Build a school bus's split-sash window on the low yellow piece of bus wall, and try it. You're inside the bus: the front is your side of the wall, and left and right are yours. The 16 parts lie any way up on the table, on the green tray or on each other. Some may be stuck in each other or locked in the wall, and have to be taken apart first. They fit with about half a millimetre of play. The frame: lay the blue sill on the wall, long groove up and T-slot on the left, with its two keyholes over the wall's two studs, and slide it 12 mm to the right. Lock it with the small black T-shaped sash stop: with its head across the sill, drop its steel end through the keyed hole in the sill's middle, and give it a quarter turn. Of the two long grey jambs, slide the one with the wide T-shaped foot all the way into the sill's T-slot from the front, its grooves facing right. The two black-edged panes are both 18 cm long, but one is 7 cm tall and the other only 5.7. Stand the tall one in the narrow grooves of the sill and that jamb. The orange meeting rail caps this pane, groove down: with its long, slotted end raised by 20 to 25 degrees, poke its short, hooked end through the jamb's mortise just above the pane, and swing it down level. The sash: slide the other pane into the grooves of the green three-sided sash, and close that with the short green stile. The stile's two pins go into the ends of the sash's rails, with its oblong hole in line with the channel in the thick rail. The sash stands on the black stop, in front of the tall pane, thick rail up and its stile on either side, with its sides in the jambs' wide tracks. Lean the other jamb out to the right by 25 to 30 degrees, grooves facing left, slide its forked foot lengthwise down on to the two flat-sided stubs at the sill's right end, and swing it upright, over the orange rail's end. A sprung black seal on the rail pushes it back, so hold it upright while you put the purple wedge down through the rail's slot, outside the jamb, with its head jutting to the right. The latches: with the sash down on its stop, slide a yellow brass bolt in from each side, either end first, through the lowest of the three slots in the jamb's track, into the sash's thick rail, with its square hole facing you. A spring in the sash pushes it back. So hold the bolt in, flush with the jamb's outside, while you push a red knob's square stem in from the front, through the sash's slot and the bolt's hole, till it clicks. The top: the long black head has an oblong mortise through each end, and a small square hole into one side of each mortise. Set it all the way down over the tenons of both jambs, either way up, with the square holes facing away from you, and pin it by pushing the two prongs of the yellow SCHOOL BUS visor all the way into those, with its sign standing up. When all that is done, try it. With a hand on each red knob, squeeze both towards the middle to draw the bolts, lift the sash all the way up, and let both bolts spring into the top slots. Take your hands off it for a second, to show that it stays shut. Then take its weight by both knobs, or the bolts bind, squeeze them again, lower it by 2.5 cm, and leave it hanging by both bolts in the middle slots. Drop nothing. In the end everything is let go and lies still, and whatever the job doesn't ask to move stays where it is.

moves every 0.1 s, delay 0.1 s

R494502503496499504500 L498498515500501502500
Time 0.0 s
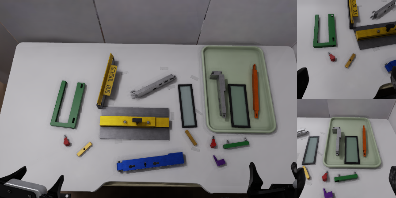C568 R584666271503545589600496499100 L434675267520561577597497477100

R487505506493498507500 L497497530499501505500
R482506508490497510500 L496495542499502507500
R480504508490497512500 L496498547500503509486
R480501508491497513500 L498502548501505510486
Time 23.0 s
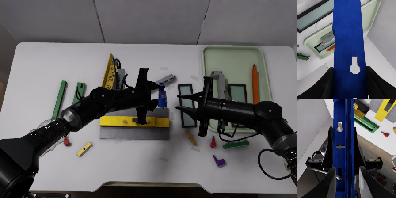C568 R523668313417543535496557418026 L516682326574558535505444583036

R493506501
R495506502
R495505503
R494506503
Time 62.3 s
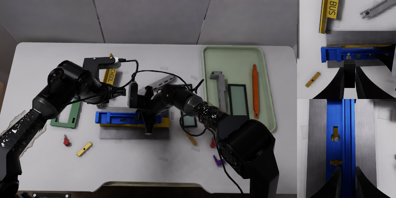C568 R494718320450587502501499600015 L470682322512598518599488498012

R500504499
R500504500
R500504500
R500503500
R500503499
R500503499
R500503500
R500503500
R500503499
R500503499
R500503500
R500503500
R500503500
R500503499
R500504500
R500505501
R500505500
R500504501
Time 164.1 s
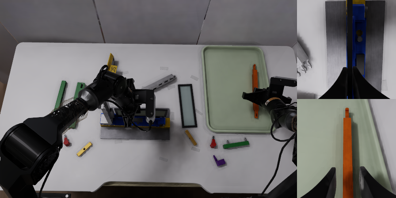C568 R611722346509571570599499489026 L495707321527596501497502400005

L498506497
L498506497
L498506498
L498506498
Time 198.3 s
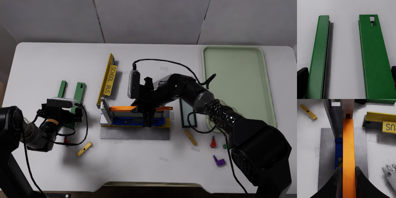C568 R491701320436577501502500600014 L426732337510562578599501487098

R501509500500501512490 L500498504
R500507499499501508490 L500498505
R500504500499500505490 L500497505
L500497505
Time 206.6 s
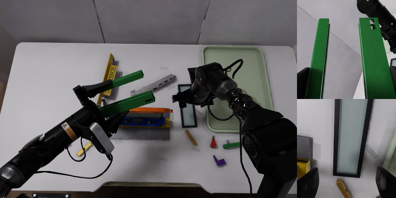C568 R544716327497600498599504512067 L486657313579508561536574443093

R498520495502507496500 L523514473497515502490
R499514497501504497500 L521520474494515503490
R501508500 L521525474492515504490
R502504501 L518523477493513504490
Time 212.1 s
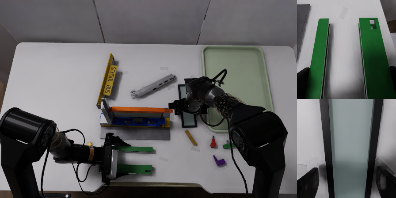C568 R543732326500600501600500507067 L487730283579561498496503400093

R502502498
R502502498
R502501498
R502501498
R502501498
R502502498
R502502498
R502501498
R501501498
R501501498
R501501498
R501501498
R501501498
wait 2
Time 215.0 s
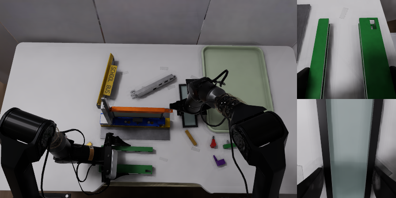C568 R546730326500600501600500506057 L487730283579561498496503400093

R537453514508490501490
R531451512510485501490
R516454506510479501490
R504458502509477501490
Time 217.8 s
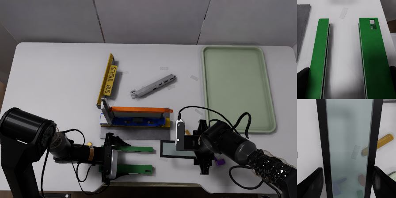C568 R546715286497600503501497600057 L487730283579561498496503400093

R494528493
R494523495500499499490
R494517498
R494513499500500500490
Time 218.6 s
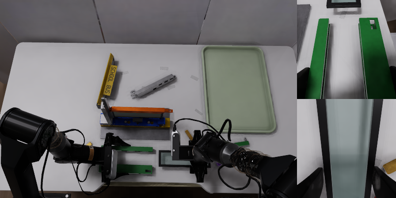C568 R545727283500600501501499600057 L487730283579561498496503400093

R494508500500501500490
R494508500
R495505500
R496502500
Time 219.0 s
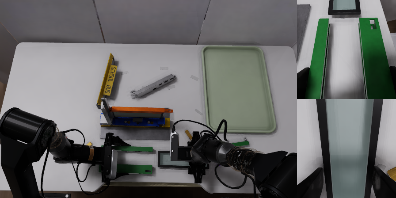C568 R544729282500600501502499600057 L487730283579561498496503400093

R496500501
R497500501
R497500501
R496500501
R497500501
R497500501
R497500501
R496500501
R496500501
R497499502
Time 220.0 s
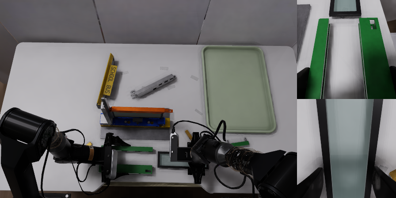C568 R544730282500600500502500600057 L487730283579561498496503400093

R497499502
R497499502
R497499502
R497499502
R497499502
R497499502
R497499502
R498499502
R498499502
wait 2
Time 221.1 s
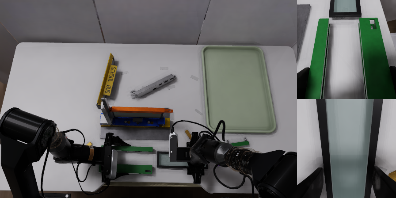C568 R543730282500600501502499600057 L487730283579561498496503400093

hold
R497498501
R494497501
R495498500
R496499499
R497500498
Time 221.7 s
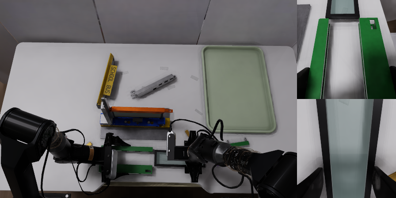C568 R541729283499600502501498600057 L487730283579561498496503400093

R499500498
hold
R502500498
R502500498
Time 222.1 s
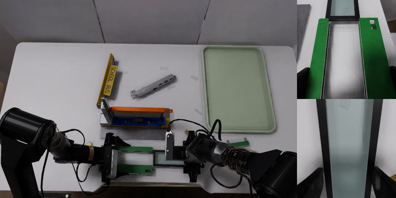C568 R540729283499600502502498600057 L487730283579561498496503400093

R502500498
R501500499
R501500499
hold
hold
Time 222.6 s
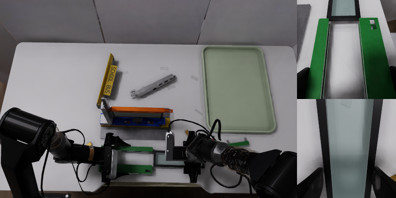C568 R540729283500600501502499600057 L487730283579561498496503400093

hold
R499499499
R498499499
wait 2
R498500500
R496500500
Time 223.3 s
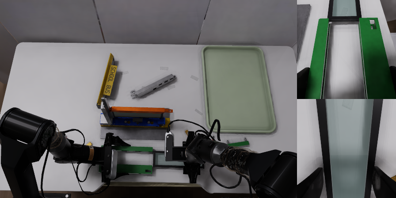C568 R540729283500600501502499600057 L487730283579561498496503400093

R495500500
R495500500
R495500500
R494500500
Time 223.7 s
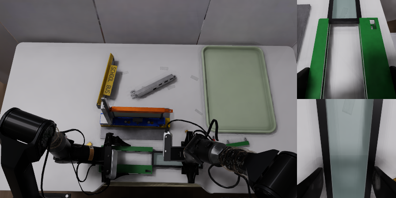C568 R538729283500600501502499600057 L487730283579561498496503400093

R494500500
R494500500
R495500500
R495500500
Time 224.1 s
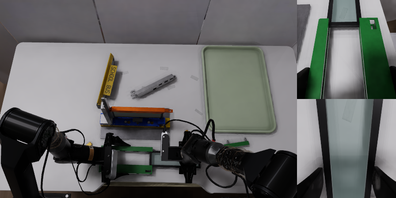C568 R536729283500600501502499600057 L487730283579561498496503400093

R497500500
hold
hold
hold
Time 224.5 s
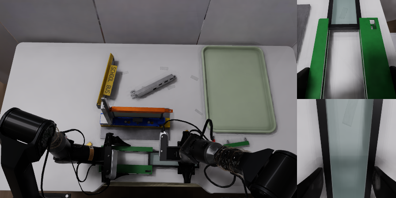C568 R536729283500600501502499600057 L487730283579561498496503400093

R493500500
R486500500
R481499500
R479499500
R479499500
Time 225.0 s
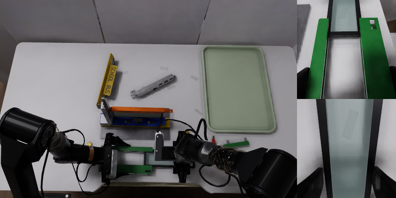C568 R530729283500600501502499600057 L487730283579561498496503400093

R479499500
R480499500
R480499500
R479499500
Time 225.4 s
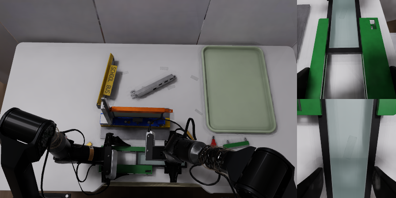C568 R524729283500600501501499600057 L487730283579561498496503400093

R481499500
R486500500
R489500500
R490499500
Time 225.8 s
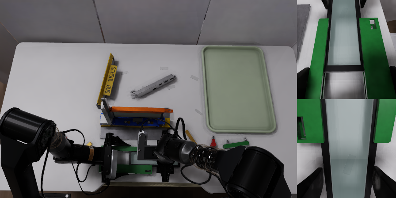C568 R518729284500600502501498600057 L487730283579561498496503400093

R490499500
R490499500
R491499499
R489499499
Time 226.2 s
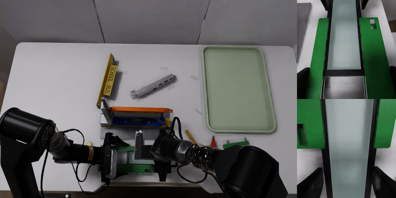C568 R517729284502600501501499600057 L486730283579561499496503400093

R487499499
R487499499
R491499499
R495499500
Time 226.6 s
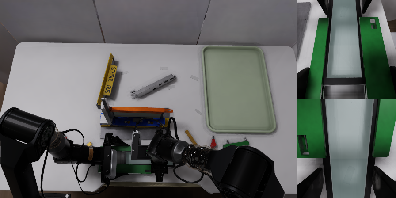C568 R514729284502600501501499600057 L486730283579561499496502400093

R495499500
R496499500
R496499500
R496499500
R496499500
R496499500
R496499500
R496499500
R497499500
R498499500
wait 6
R499500500500501501514
R499500500500501501513
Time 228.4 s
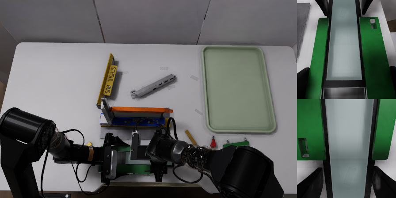C568 R514729284502600501501499600058 L486730283579561499496503400093

R499500500500500501510
hold
hold
hold
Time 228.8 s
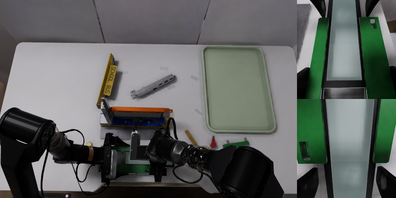C568 R513729283501600501502499600068 L486730283579561499496503400093

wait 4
R500484500
R500469499
R511459510500506500500
R524457518500513499500
R534468524499518499500
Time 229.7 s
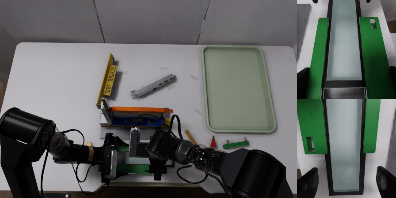C568 R514718286499600503506497600068 L486730283579561499496503400093

R538478525499520498500
R532487519498517498500
R534492516498517499507
R538494515498518499507
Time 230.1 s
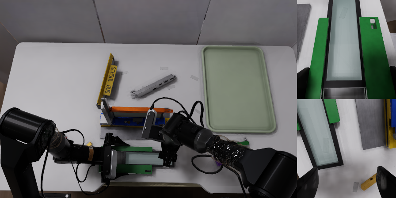C568 R524712294499600503525497597071 L486730283579561499496503400093

R534496511498516499500
R536497509498517498505
R539498509497519499500
R533499506497516499500
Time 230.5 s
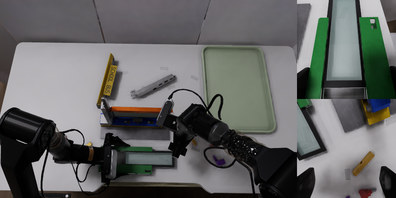C568 R535710299499600504542497591078 L486730283579561499496503400093

R536499505497518499505
R539500504497519499500
R533500501497516499500
R535501500498517499505
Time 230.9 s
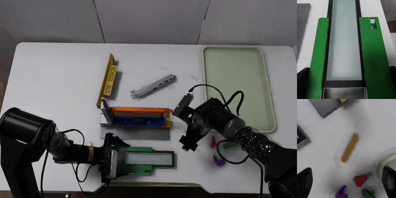C568 R546710302499600503558498581083 L486730283579561499496503400093

R538502500498520499500
R531502499498516499500
R533503498498517500500
R537503497498519500500
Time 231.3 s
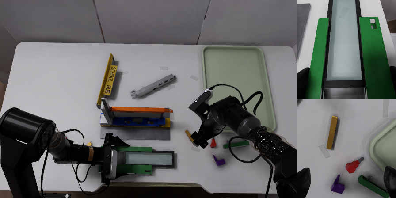C568 R556710302500600502571498570087 L486730283579561499496503400093

R529503497498516500500
R530504496499517500509
R534506495500520501509
R540509493500523501508
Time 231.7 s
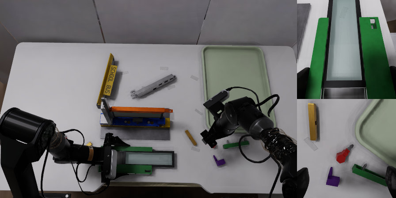C568 R567711301500600501583499555095 L486730283579561499496503400093

R540511491500524501505
R527508493500517500500
R522509492500515500500
R520510492499514501500
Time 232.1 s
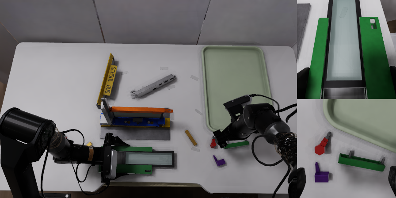C568 R577714299500600501593499537099 L486730283579561499496503400093

R521510491499514501500
R518509492499512500500
R512510492499509500500
R508511493499507500500
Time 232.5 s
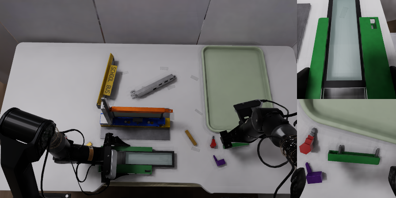C568 R583716297500600502597500525099 L486730283579561499496503400093

R506511494499505500500
R506512494499505500500
R506512494498505500500
R505513493498505501500
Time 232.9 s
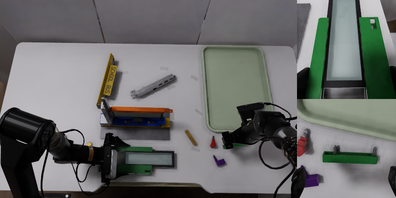C568 R584718296500600503598499521099 L486730283579561499496503400093

R504512493498504501500
R503509494498503500500
R502507495497502500500
R501505495497501500500
